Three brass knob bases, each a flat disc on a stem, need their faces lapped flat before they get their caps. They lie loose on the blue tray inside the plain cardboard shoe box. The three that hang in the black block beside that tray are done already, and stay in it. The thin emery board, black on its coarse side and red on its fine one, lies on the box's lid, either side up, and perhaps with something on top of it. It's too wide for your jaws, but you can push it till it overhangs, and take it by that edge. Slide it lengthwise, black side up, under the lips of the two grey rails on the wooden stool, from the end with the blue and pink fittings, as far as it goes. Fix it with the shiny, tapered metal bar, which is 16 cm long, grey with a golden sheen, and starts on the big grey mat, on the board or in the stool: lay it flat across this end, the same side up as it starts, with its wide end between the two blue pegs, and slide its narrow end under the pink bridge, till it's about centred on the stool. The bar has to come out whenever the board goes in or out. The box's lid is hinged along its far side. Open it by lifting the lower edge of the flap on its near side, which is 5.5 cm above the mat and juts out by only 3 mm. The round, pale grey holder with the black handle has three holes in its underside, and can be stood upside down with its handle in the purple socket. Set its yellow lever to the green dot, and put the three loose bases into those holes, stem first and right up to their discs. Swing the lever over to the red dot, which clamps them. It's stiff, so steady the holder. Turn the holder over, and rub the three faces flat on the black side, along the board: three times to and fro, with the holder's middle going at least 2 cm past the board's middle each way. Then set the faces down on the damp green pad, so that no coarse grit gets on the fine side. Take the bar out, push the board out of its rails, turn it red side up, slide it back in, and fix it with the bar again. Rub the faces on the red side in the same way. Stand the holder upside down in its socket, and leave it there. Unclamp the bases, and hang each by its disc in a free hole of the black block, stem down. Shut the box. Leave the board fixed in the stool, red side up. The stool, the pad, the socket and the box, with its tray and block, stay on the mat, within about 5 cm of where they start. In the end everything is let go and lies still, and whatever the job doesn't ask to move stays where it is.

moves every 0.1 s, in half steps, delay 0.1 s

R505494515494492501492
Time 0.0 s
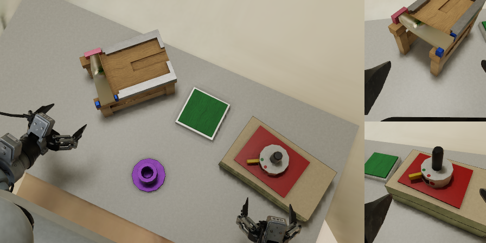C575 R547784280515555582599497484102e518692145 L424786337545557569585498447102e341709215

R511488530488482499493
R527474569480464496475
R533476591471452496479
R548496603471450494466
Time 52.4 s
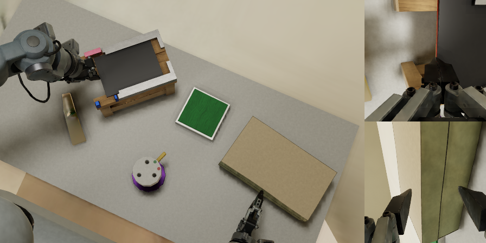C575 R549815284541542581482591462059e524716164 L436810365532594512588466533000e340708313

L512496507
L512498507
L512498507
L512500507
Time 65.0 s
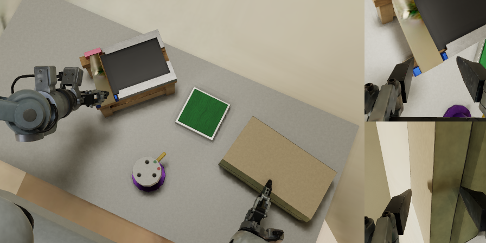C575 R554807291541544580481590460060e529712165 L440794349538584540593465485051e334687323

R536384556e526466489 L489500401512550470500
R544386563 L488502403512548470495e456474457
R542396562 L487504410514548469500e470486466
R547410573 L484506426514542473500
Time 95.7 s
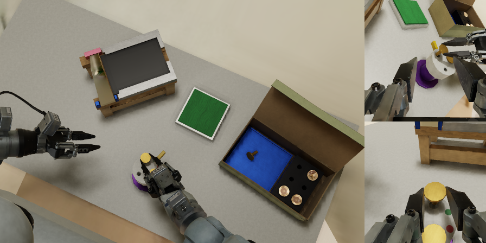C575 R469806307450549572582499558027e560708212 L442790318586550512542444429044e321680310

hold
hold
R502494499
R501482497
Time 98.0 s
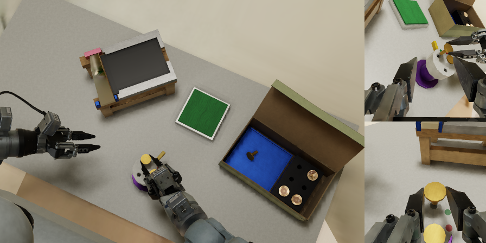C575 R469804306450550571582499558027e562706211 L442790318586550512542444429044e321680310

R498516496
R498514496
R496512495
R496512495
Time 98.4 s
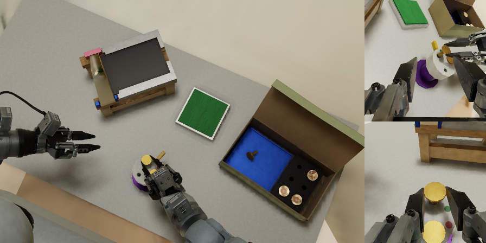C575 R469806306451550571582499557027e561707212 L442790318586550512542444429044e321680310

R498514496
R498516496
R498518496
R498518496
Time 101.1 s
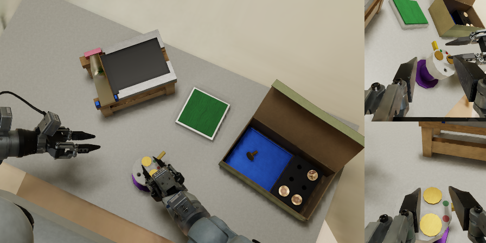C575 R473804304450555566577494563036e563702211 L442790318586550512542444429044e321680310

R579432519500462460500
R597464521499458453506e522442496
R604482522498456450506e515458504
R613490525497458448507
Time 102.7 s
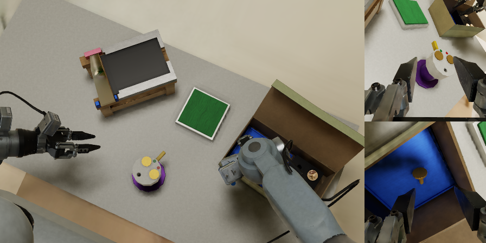C575 R545818312506597524450482585049e570688231 L442790318586550512542444429044e321680310

R515540495497496495500e489526505
R510518497e495516498
R503504501
R502498504
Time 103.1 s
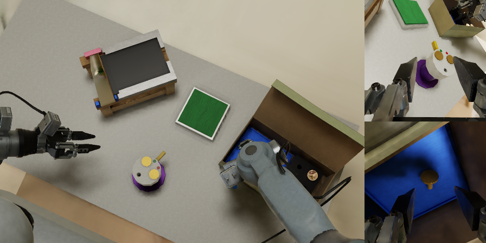C575 R547824311508597523448484584049e568692233 L442790318586550512542444429044e321680310

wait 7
R500514500
R500528500
R501540497
R503544496
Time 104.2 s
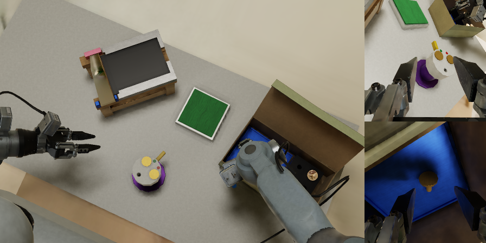C575 R547827312508597524449484584049e567694234 L442790318586550512542444429044e321680310

R502538495500500500487
R502528495500498500487
R502514495500498500460
R500506496500500500460
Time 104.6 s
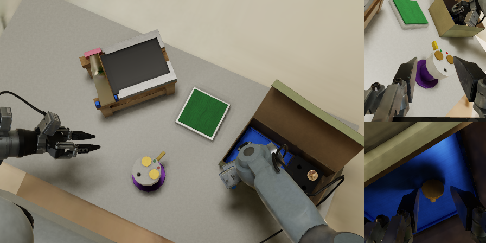C575 R547833312508597524448483584034e566697236 L442790318586550512542444429044e321680310

R499502498500500500472
R501502497500500500473
R500502496500500500473
R498502496500500500473
R499502498
R500502496
R498502496
R498502496
R500502496
R500502496
R498502496
R498502496
R500502496
R500502496
R498502496
R498502496
R500502496
R500502496
R498502496
R498502496
R500502496
R500502496
R498502496
R498502496
R500502496
R500502496
R498502496
R498502496
R500502496
R500484496
R498466496
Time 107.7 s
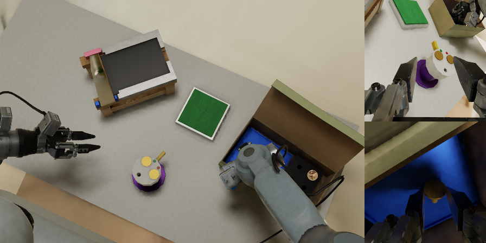C575 R547833311508597524448483584027e566696235 L442790318586550512542444429044e321680310

R496432500501502502490
R490410503500502504490
R476388505501506511490
R461376502502510517490
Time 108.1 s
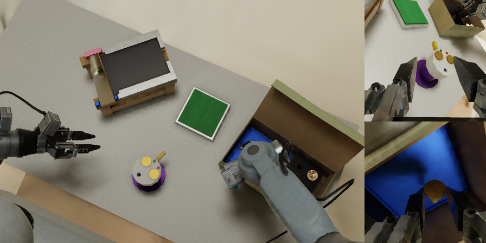C575 R546819310506597522451484585027e569690230 L442790318586550512542444429044e321680310

R446382500502514521490e516464447
R438394497502516526490e509476451
R418422491500522536490
R408446485497526539490
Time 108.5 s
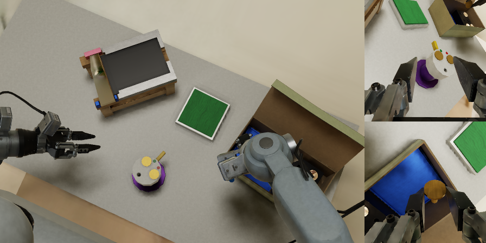C575 R535798308492597522465477591027e573683221 L442790318586550512542444429044e321680310

R393474481496532546490
R385490479497536553490
R383500471495538554490
R383502471494538552490
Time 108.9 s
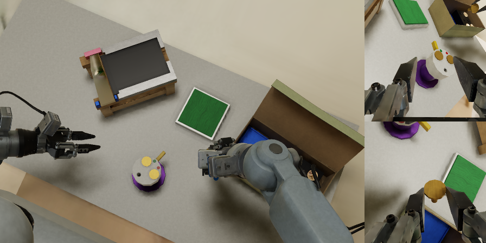C575 R511792305463589525498472596027e572684215 L442790318586550512542444429044e321680310

R380502470494538552490e483536457
R380502470493538555490e479542457
R379508468493536555490
R382516469494536552490
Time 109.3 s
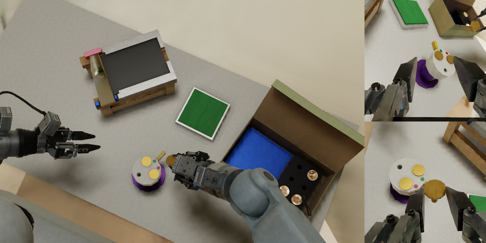C575 R485791300439571536535482592027e569691208 L442790318586550512542444429044e321680310

R401542471495532545490
R417566472493526537490
R458562478494514519490
R488544486496504506490
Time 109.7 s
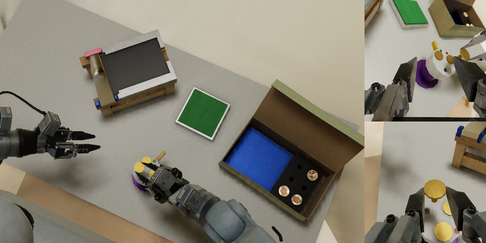C575 R465798297430552548556498583027e563702206 L442790318586550512542444429044e321680310

R504520500
R500508500e493508495
hold
hold
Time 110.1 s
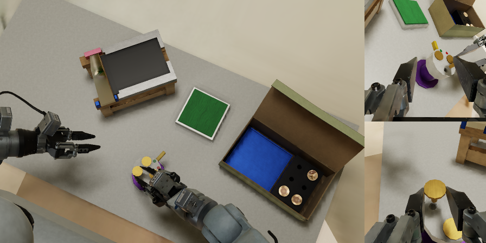C575 R465802296429551549557500582027e561705206 L442790318586550512542444429044e321680310

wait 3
R501502497
R500506496502500499490
R502506495
R500506496502500499490
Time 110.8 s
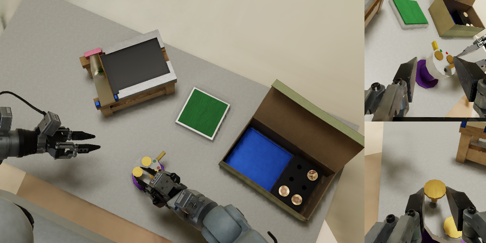C575 R465803296430551549557499582027e561706205 L442790318586550512542444429044e321680310

R500510496
R498514496
R498510496
R499508498
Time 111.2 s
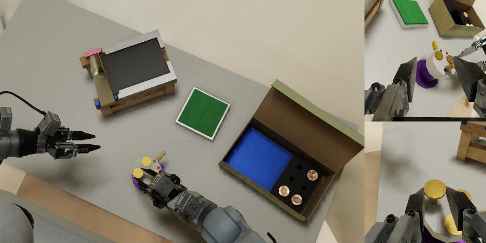C575 R465805295430551549557498582027e560706205 L442790318586550512542444429044e321680310

R499508498
R499510498
R498510496
R498508496
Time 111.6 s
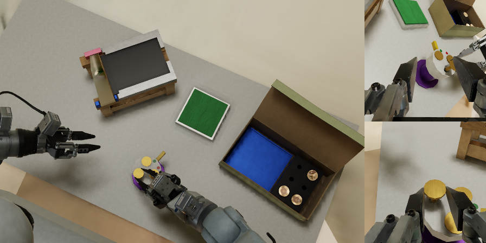C575 R465807295430551550557498582027e560707206 L442790318586550512542444429044e321680310

R499508498
R499510498
R501512497
R501514497
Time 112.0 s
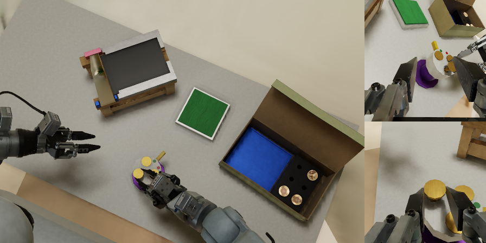C575 R465808295430551550557498582027e559708206 L442790318586550512542444429044e321680310

R499516498
R499514498
R499512498
R499514498
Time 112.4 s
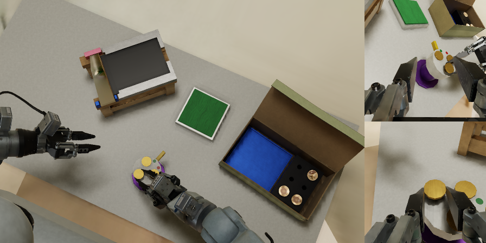C575 R465811295430551550557498582027e558709207 L442790318586550512542444429044e321680310

R499510498
R499504498
hold
hold
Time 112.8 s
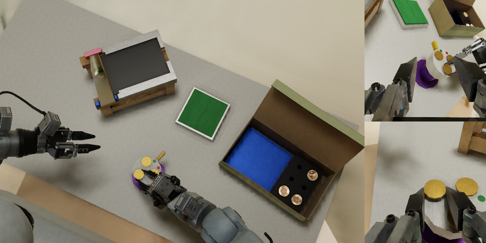C575 R465812295430551550557498582027e558710207 L442790318586550512542444429044e321680310

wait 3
R500500500503500501514
R500500500502500499510
R500502500500500500508
hold
hold
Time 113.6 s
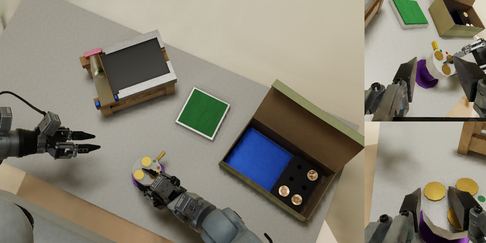C575 R465812295430550550557497582036e558710207 L442790318586550512542444429044e322680310

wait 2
R502482499499498498500 L513510494508506503507
R503464501 L524520486514512506507
R514458515501472488500 L552536470528522511522
R525462528501448479500 L570552461539532516518
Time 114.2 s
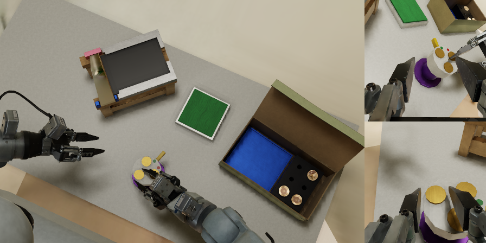C575 R465809294428552545552498585036e559708208 L446793316585552510539452421052e324684312

R542464553503442474500 L582556453542534517529
R540472549502440472500 L580556459544534516521
R542486549502438472494 L572550460537532515529
R543498546502438472494e484504613 L560544468531526514520e551564504
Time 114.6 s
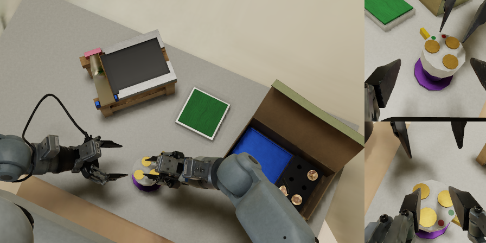C575 R472803299425565512509493599035e562705225 L462803307580560507521484404085e334698316

R543512546502440472493e471508617 L539530481522516509512e533544495
R542518549502442472500 L524520486512508505500
R539522543501448475495 L511510495506504504500
R533524535500454478500 L505504497
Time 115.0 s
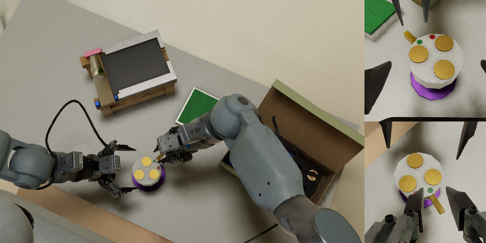C575 R480806306441578481463495593028e556706248 L470808303577564507511499401101e341706317

R527520523499470485500
R517512516500482491500
R514508506499492494500
R504502503e499490512
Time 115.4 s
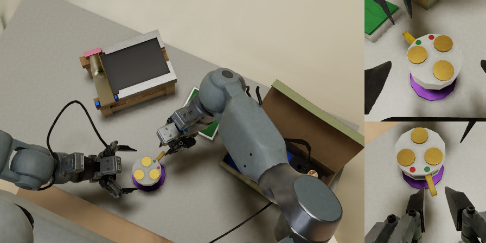C575 R484809311453583470445499583026e550705261 L470809303576564507510499401101e342706317

hold
R504500503
hold
hold
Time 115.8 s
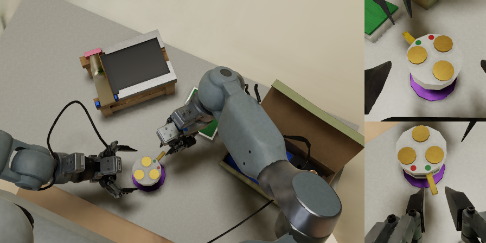C575 R485809311454583469444500583026e550704262 L470809303576564507510499401101e342707317

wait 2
R497510499 L507514501
R493520495 L513530500
R490532489 L520544499
R489538487500498500500 L520554499
R495534489e487506511 L516542501500500500489
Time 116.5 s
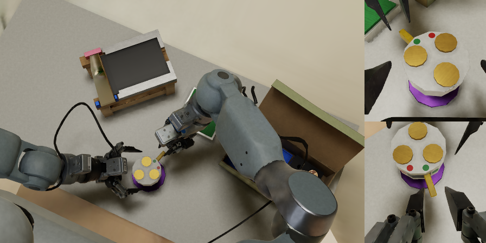C575 R483813310454584470444499583026e549706263 L474815303577564507510500400101e346711317

R499530494e490502512 L513530503500500500489
R504524498 L507514501499500498492
R502520499 L503504501
R501512497 L498500501498500501460
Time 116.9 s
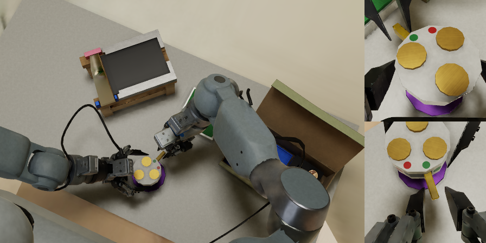C575 R483818310454584470444499583026e547707264 L476820304577564507510500400090e350714316

R500506496 L499500498498500501460
L500498500500498500460
L500498500500498500460
L500498500500500500460
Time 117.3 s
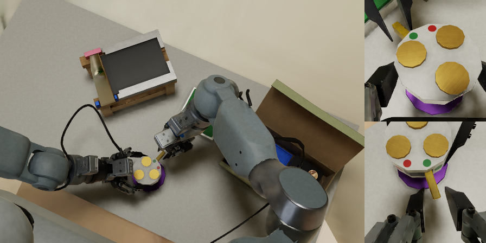C575 R483819309454584470444500583026e546707265 L476820303576564507510500400079e350714316

L500498500499500498460
hold
hold
hold
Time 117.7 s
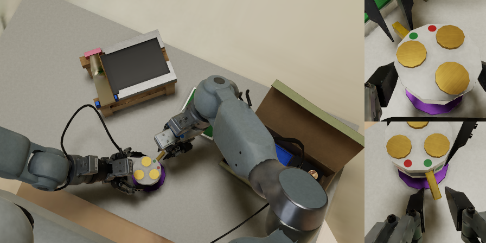C575 R483820309454584470444500583026e546707264 L476820303577564507510500400079e350714316

hold
hold
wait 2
R506500495500498500489 L501498502
R512500492500498500489 L497498504
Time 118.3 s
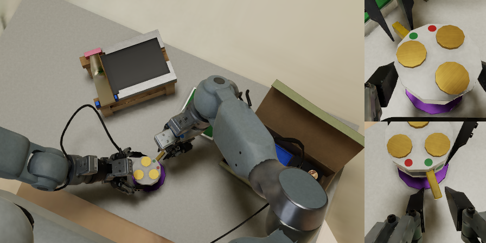C575 R483819309454584470444499583025e546707264 L476820303577564507510499400079e350714316

R516500488500500500492 L495498507
R520500486 L492500511
R521502483499512498500 L493500512
R518502482499524498500 L494502514
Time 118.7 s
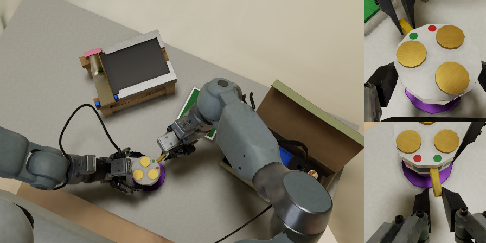C575 R485819307454583471445499583016e549707262 L476820303577563506509498400079e349714316

R514500480497532499500 L495502513
R510500479498534501500 L498502514
R510500475500532500500 L498502514
R511500472497532499500 L497504517
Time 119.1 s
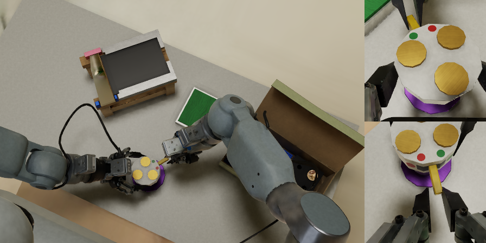C575 R486819305448584482465498594016e555706252 L476820303577563506509498400079e349714316

R510500471497532499500 L499504516
R508502471497532499500 L500504518
R505502469498532501500 L500502518
R503502470498532501500 L500502518
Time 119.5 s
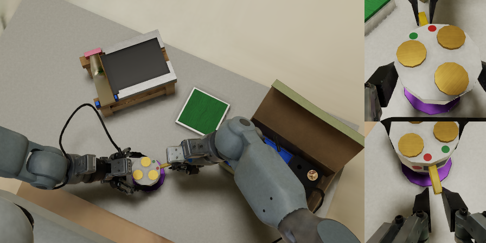C575 R487819301445584495488498599016e560705240 L476820303577563505509498400079e349714316

R501500466496522500500 L500502518
R502500468496512500500 L501502520
R501502470496504500500 L499502521
R500504473 L498502523
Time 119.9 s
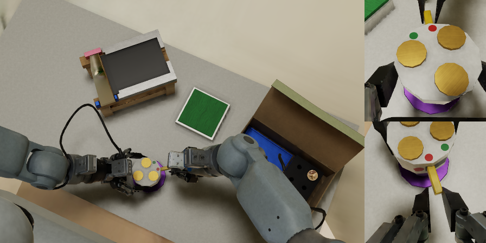C575 R487819299445584504503497600017e562705233 L476820302577563505508498400079e350714316

R496506491e495510498 L499504521
R493506504e488514508 L499504516
R492506511 L500502513
R493502512 L503500505
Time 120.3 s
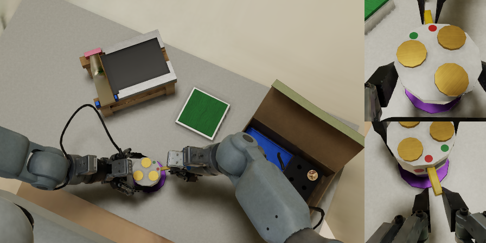C575 R486819300445584502502499600016e561706233 L476820303577563506509498400079e350714316

R498500510 L502500504
R504498507 L500500504
R504498505 L500500504
R504498505 L500500504
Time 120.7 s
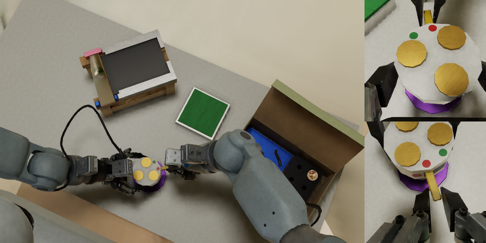C575 R485820301445584502502499600016e560707234 L476820303577564507510499400079e350714316

R504498505 L500500504
R504500503 L500500504
L500500504
L500500504
L502500504
R501498502500500500508
R501498502500500500508
R501498502500500500506
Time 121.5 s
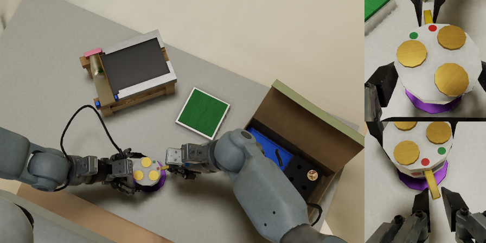C575 R486820301445584502502500600019e560707234 L476820303577564507510499400079e350714316

hold
hold
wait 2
R501478502
R503456505
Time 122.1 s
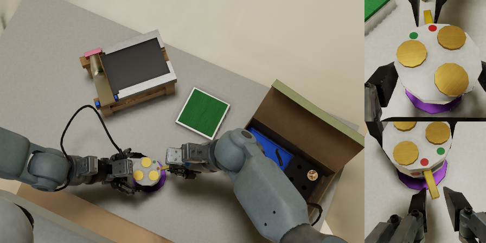C575 R486819301445584501502500600022e560706235 L476820303577564507510499400079e350714316

R503438514484514508500 L499484503
R501434520469526513500 L499470503
R506440530461536515509 L501452502
R506444530452540517509 L503442501
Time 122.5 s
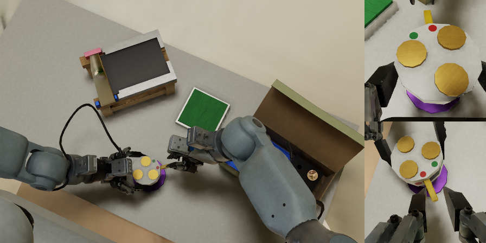C575 R485806303439579495515517597024e562704236 L476817303576564507510499400079e348712317

R508450530451540518511 L504432500
R509450531451540518506e487510524 L504428500
R510450529451542518508 L504430500504502498490
R508450530451542518506 L505434491507506496490e474480493
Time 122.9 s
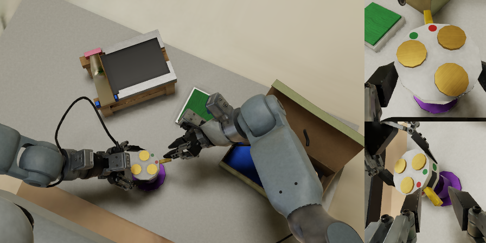C575 R485793308426566487536554576035e560705242 L476804306576564509511501401079e344707318

R508452525451540518509 L505450488525516488490e479490488
R504450527451540518506e521436548 L502468495540522482490
R506450526451542518508e536380578 L493486495544522485490
R521460516442540513506e528354598 L491490495547522486490
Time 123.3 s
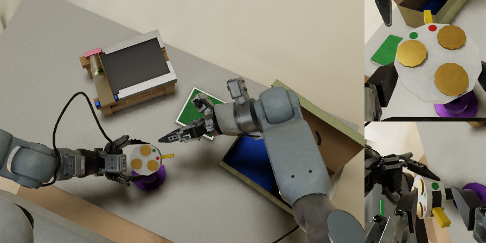C575 R482779316413548491541581541044e560700248 L478793308583553515501525403079e341704318

R530468512443540510508e510362598 L494488496548524485490
R529474513448536508506e494378592 L492490497547524486490
R529488506463524502500e488414566 L494490501548524485490e497506490
R526502494479512497500 L496488502548524485490e500510491
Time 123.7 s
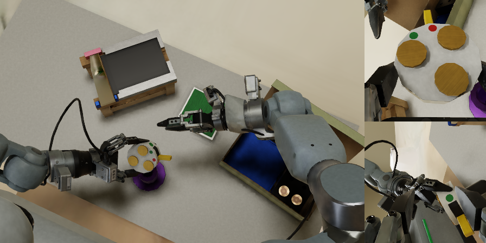C575 R483770321406535499535593502052e562679263 L478788309592536517491561421079e341704318

R512504492490504498500 L495492503548522485490
R503504492e488478526 L495490504548522485490
R500504496e483476533 L495490504548524485490
R504506494 L497488508550524484490
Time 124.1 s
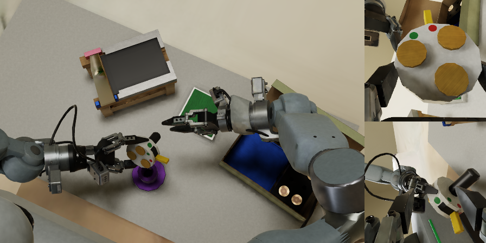C575 R485770321406535501535593495052e560673268 L477783309598518511490587452079e342706318

R505506493 L498490510550522484490
R503504496 L496492511550522484490
R501504497e483482529 L496490511550522484490e513508505
R501504497e478478533 L497490513551520486490e513508505
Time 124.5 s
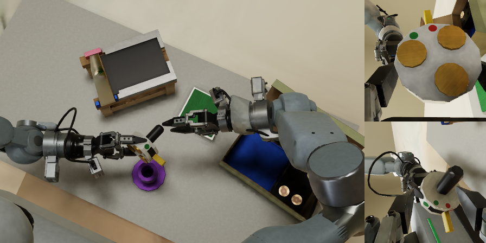C575 R485770321407536500536593495052e559671271 L477778310600502497497599489079e346707320

R507508492 L499490516547516486490
R506506495 L499490512542518486490
R503504496 L500494509529512490490
Re486488520 L499500507516506497490
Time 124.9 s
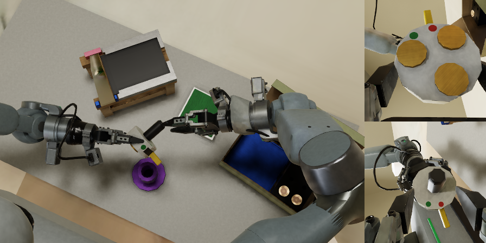C575 R485770321407536500536593495052e556669275 L476776311598495483509597521079e349708322

Re486488520 L498502496506504499490
R504506494
R503504496 L499502494
L499502494
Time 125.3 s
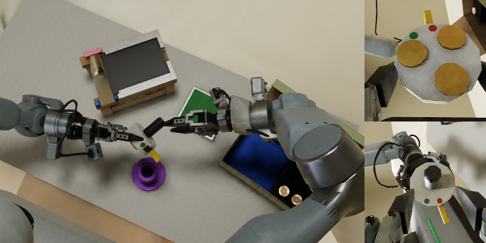C575 R485770321407536500536593495052e554668277 L476775312598494481511596526079e350707323

L499504494
L498504492
L500504491
L500502491
L500502491
R485506501 L500504491
R470510502 L498504492
R451514500 L498504492
R443518501501500502500 L498504492
